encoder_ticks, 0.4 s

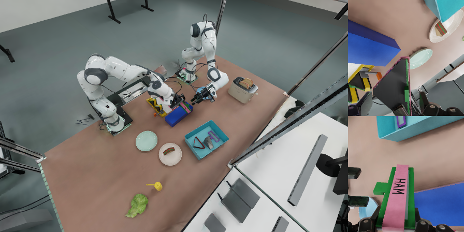R joints 100 2 -43 -134 37 169 44, 368 -2 259, 23 53 -82, -27 -77 -58, 45. L joints -22 11 -7 -119 -67 117 -24, 423 67 266, -30 -78 -55, 68 -58 45, 67. Camera 871 -572 1204, -40 38 -83, 68 73 0
3185,2072,1557,522,2467,3971,2546,45,1794,2178,1969,698,1281,3379,1776,67

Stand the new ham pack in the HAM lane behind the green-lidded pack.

3186,2000,1535,615,2203,3700,2478,5,1811,2142,1986,685,1332,3330,1747,48
